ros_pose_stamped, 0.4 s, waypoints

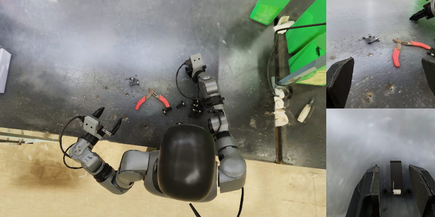R 454 -13 10, 67 35 -65, 46 -89 -1, 34. L 159 279 117, 89 -37 -28, -36 -93 8, 80. Camera 34 57 813, 24 4 -97, 13 -99 0
right_pose: {position: {x: 0.4537, y: -0.0133, z: 0.0102}, orientation: {x: -0.883, y: -0.214, z: -0.405, w: 0.102}}
right_gripper: {position: 0.0335}
left_pose: {position: {x: 0.1592, y: 0.2787, z: 0.1166}, orientation: {x: 0.789, y: -0.124, z: 0.584, w: 0.143}}
left_gripper: {position: 0.0798}

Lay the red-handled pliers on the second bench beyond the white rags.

right_pose: {position: {x: 0.4481, y: -0.0086, z: 0.0323}, orientation: {x: -0.882, y: -0.224, z: -0.402, w: 0.107}}
right_gripper: {position: 0.0338}
left_pose: {position: {x: 0.1592, y: 0.2786, z: 0.1167}, orientation: {x: 0.789, y: -0.125, z: 0.584, w: 0.143}}
